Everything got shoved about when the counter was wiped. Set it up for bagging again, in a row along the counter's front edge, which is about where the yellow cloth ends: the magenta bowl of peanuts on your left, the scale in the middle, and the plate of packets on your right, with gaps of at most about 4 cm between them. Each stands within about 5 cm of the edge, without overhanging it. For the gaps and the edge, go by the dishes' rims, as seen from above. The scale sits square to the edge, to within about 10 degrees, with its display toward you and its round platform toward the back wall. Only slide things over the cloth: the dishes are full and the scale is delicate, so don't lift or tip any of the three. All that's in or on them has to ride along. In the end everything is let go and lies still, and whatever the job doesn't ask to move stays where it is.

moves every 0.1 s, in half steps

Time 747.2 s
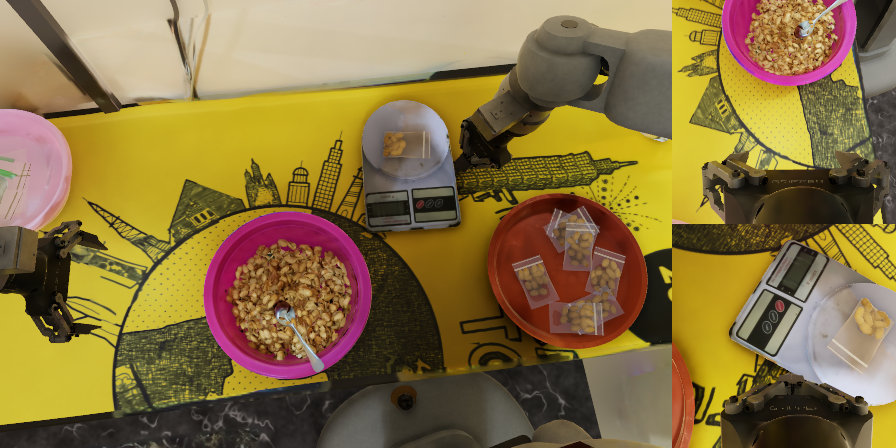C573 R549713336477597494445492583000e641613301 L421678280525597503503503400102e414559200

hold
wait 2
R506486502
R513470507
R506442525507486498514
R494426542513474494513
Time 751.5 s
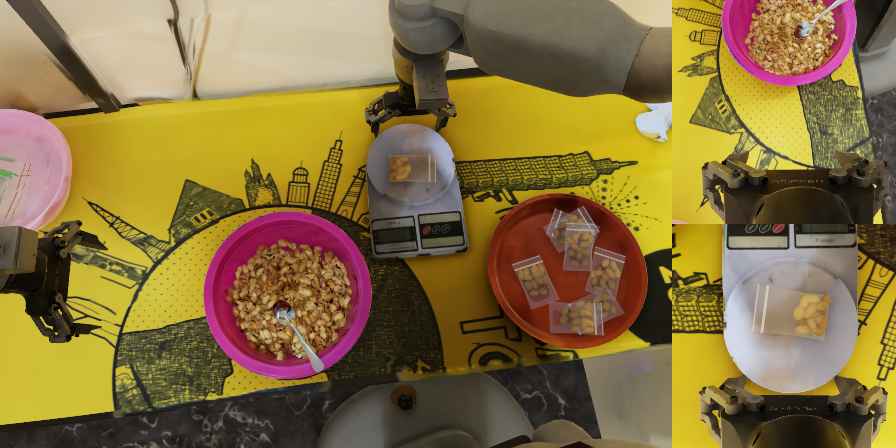C573 R528714353501600492400500493102e598610313 L421678280525597503503503400102e414559200

R501508432488492498500
R502506435496492499500e520486503
R501506430497492501500e524482504
R503504433497492501500
R501502437498494499500
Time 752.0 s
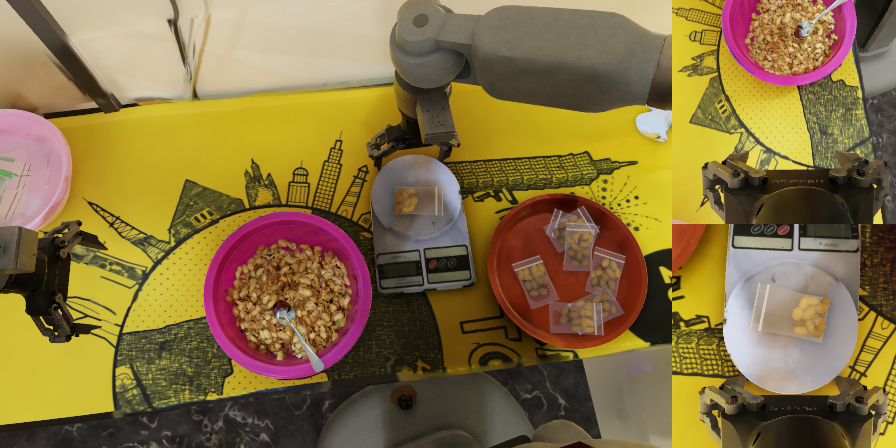C573 R529715337502599487401500487102e603607314 L421678280525597503503503400102e414559200

R502502435498494499500
R503502433
R504502436
R503502433e516488502
R505502432e515488501
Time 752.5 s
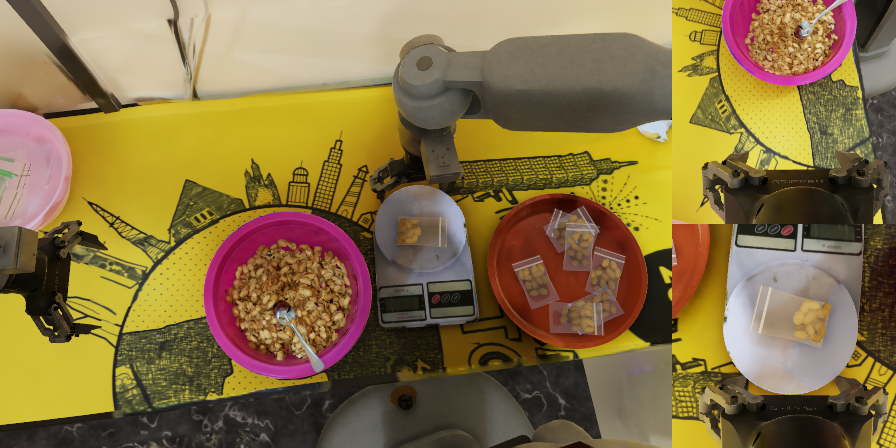C573 R530715323502599487401500486103e608606314 L421678280525597503503503400102e414559200

R507502432
R506502434
R503502444
R503502450
R502502469
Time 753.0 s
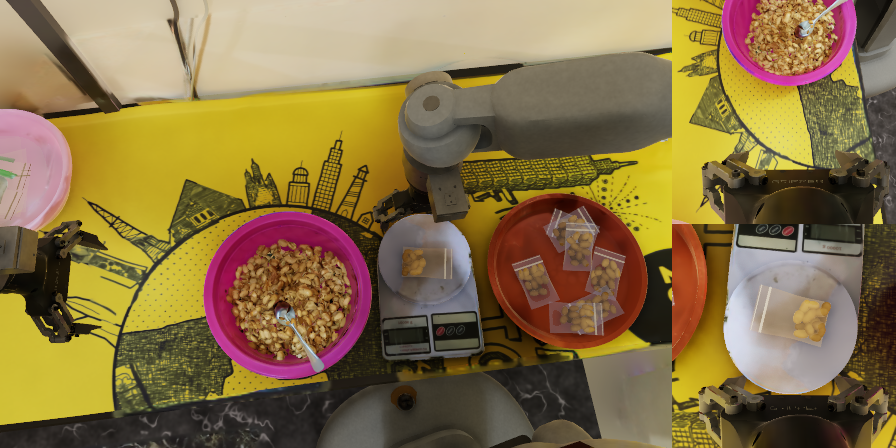C573 R531715312502599487401500485103e611606313 L421678280525597503503503400102e414559200

R502504482
R501504490
R501504492
R501504492
R501504492
R501504492
R501504492
R500498513
R498490531
R493454555
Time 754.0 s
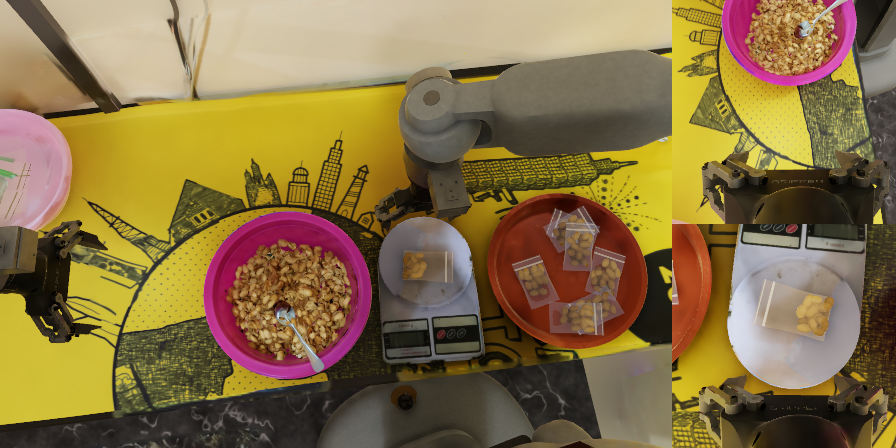C573 R532714313503599485401501484102e611604313 L421678279525597503503503400102e414559200

R489420568
R485400567
R490398554e498428506
R490420539e495430502
R495440532
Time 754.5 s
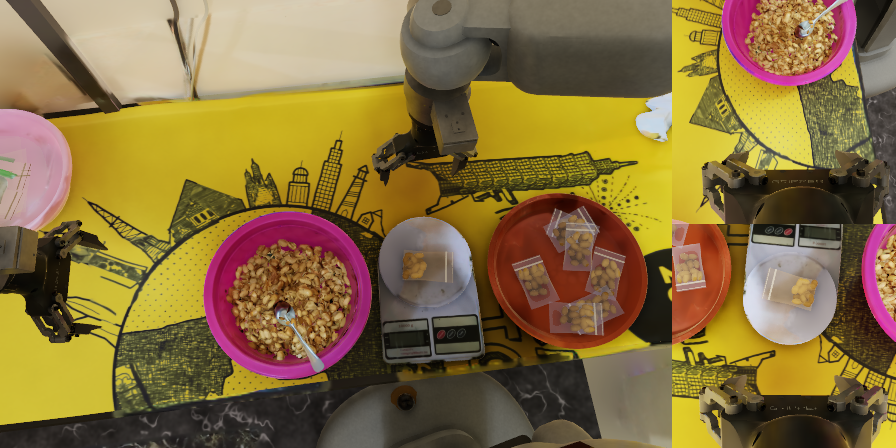C573 R530693324502599486401500485102e610592315 L421678279525597503503503400102e414559200

R499472515
R497488509
R499496504
R497496503
R497496503
R499496504
R499496504
R499498504
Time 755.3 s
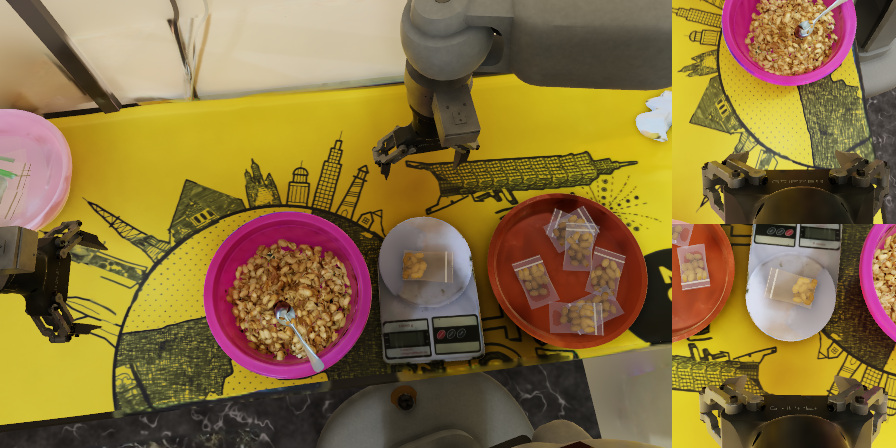C573 R530691325502599486401500485102e610590315 L421678279525597503503503400102e414559200

hold
hold
hold
hold
hold
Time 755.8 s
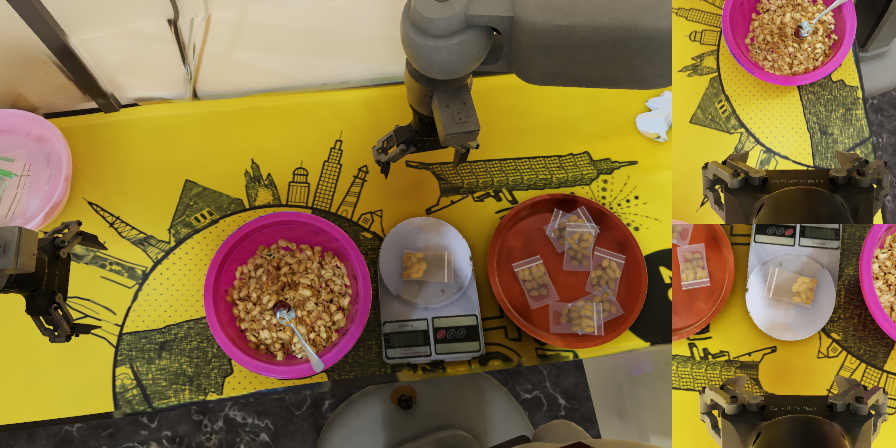C573 R529690326502599486401500485102e610590315 L421678279525597503503503400102e414559200

hold
hold
hold
hold
hold
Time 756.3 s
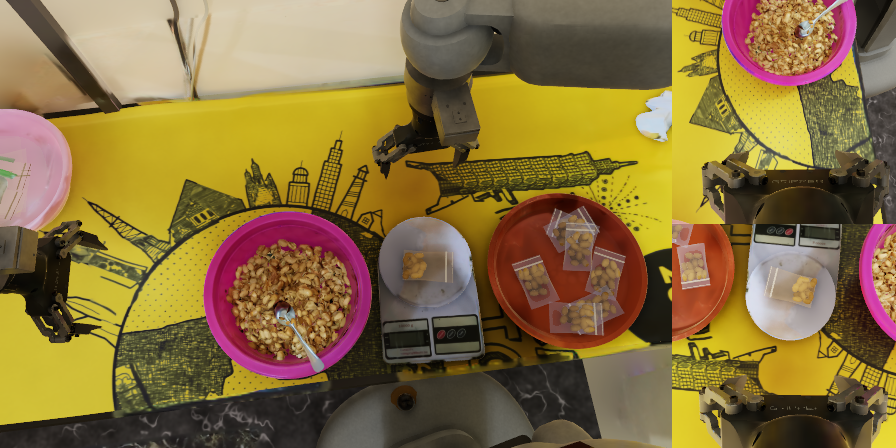C573 R529690326502599486401500485102e610590315 L421678279525597503503503400102e414559200

hold
hold
hold
hold
hold
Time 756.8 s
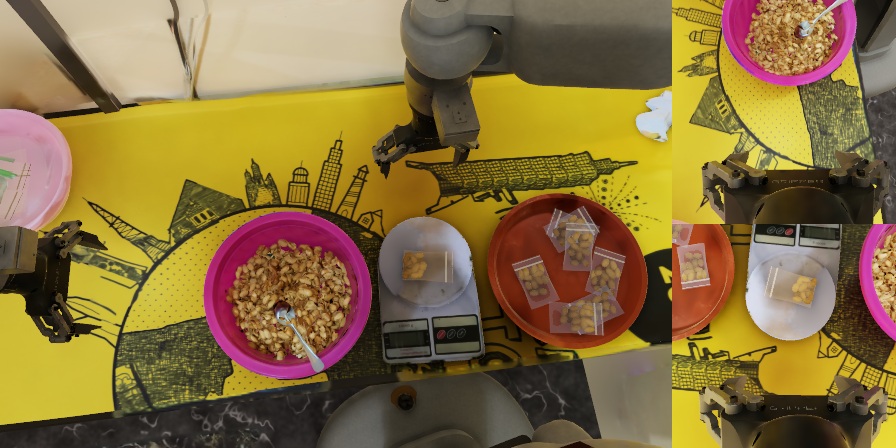C573 R529690326502599486401500485102e610590315 L421678279525597503503503400102e414559200

done
